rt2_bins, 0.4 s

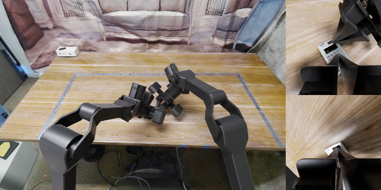R 492 -24 21, 13 45 -89, -57 -70 -43, 0. L 448 2 29, 49 -50 -71, -55 -81 20, 0. Camera -13 25 630, 69 4 -72, 3 -100 -2

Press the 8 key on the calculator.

0 128 128 128 128 128 128 255 128 128 123 128 128 128 255
